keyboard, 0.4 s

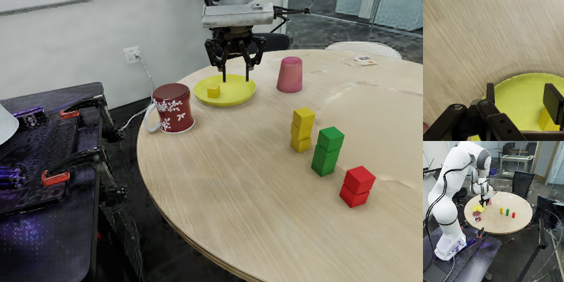R 36 280 618, -2 100 -1, -100 -1 9, 52. Camera 375, -5 61 79, 100 9 0

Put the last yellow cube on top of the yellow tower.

> a27 f12 w41 e5
